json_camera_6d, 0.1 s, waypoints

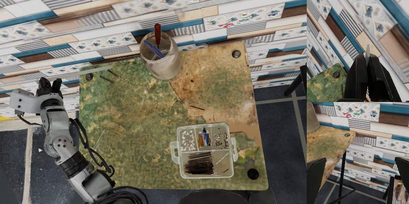R 430 47 594, -33 -74 58, 89 -45 -7, 82. L -309 -60 719, -45 -65 61, 41 -76 -51, 2. Camera 870, -25 -24 -94
{"right": {"position": [0.430, 0.047, 0.594], "rotation": [-0.310, -0.496, -0.811, 0.892, -0.446, -0.068], "gripper": 0.082}, "left": {"position": [-0.309, -0.060, 0.719], "rotation": [-0.792, -0.016, -0.610, 0.409, -0.756, -0.511], "gripper": 0.002}}

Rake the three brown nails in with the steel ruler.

{"right": {"position": [0.430, 0.047, 0.594], "rotation": [-0.310, -0.496, -0.811, 0.892, -0.447, -0.068], "gripper": 0.082}, "left": {"position": [-0.307, -0.055, 0.732], "rotation": [-0.795, 0.046, -0.605, 0.325, -0.810, -0.488], "gripper": 0.000}}
